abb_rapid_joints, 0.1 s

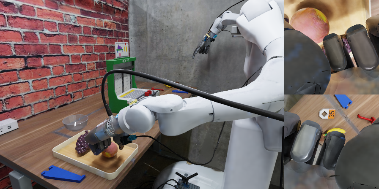R joints -150 -56 108 -134 47 -63 20, 319 -529 325, 30 49 -82, -27 87 42, 94, tips -33 -104 249, -34 -216 249, -3 -137 150, 18 -140 143, 34 -152 127. L joints 85 48 -33 -83 34 -29 -12, 410 540 42, 9 -26 -96, 93 36 -1, 75, tips -55 123 240, -56 211 239, -19 146 142, 0 150 132, 19 159 122. Camera 42 970 418, 45 -85 -28, -88 -47 0
T_ROB_R: MoveAbsJ [-150.3,-55.7,107.5,-133.7,46.7,-62.5,20.2], vmax, fine, tool0;
T_ROB_R: g_MoveTo 94.0;
T_ROB_R: Set_thumb [-33.0,-104.3,248.9];
T_ROB_R: Set_index [-34.1,-216.4,249.1];
T_ROB_R: Set_middle [-3.4,-137.3,150.1];
T_ROB_R: Set_ring [18.3,-139.8,142.7];
T_ROB_R: Set_little [34.0,-151.7,126.8];
T_ROB_L: MoveAbsJ [85.3,47.7,-32.7,-82.9,33.8,-28.6,-12.5], vmax, fine, tool0;
T_ROB_L: g_MoveTo 75.2;
T_ROB_L: Set_thumb [-55.1,123.4,240.0];
T_ROB_L: Set_index [-56.1,211.0,239.0];
T_ROB_L: Set_middle [-19.1,145.7,141.9];
T_ROB_L: Set_ring [-0.1,150.4,131.5];
T_ROB_L: Set_little [18.9,159.0,122.3];

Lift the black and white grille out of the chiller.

T_ROB_L: MoveAbsJ [88.3,48.1,-37.3,-88.2,31.2,-27.5,-16.3], vmax, fine, tool0;
T_ROB_L: g_MoveTo 78.4;
T_ROB_L: Set_thumb [-55.1,123.5,240.0];
